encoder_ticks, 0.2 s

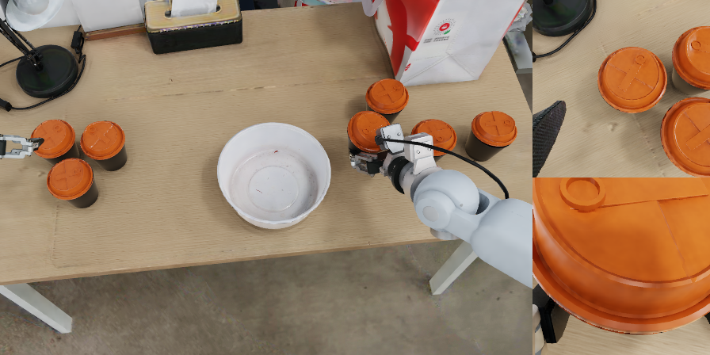R joints 26 34 -72 96 107 -20 33, 681 -226 83, 75 14 -65, 18 -98 0, 69. L joints -56 -42 111 -50 -96 31 37, 735 450 187, 59 -25 -76, -39 -92 0, 97. Camera 175 54 1004, 44 -6 -89, -13 -99 0
2344,2435,1226,3138,3262,1821,2425,69,1407,1571,3316,1476,955,2402,2464,97

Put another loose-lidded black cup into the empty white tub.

2345,2435,1227,3137,3262,1821,2424,64,1406,1571,3317,1476,954,2401,2464,93
